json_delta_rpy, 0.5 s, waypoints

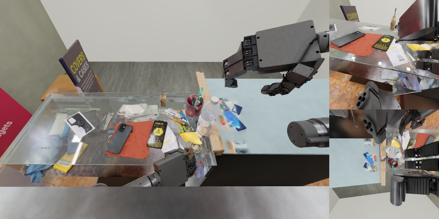R 385 -253 361, 20 -16 -97, -63 -78 0, 61, tips -59 -57 143, -75 -126 141, -52 -147 140, -6 -90 64. L 254 -19 40, 37 38 -85, 74 -67 3, 121, tips -61 50 146, -91 186 128, -69 211 123, -11 105 32. Base. Head 0 50. Camera 58 -1 632, 64 0 -77, 0 -100 0

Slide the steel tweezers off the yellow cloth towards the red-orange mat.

{"right": {"position": {"x": -0.1, "y": -0.1, "z": 0.0}, "grip": 0.51, "thumb": {"thumb_x": 0.1, "thumb_y": -0.3, "thumb_z": -0.2}, "ring": {"ring_x": 0.0, "ring_y": 0.0, "ring_z": -0.1}}, "left": {"position": {"x": 24.8, "y": 7.2, "z": 2.9}, "rotation": {"roll": -0.1, "pitch": -0.1, "yaw": -1.4}, "grip": 0.95, "thumb": {"thumb_x": 0.2, "thumb_y": 0.1, "thumb_z": -0.1}, "index": {"index_x": 0.4, "index_y": -0.7, "index_z": 0.2}, "middle": {"middle_x": 0.0, "middle_y": -0.1, "middle_z": 0.0}, "ring": {"ring_x": 0.1, "ring_y": 0.0, "ring_z": 0.2}}, "base": {"forward": 0.1, "left": 0.1, "turn_left": 0.0}}
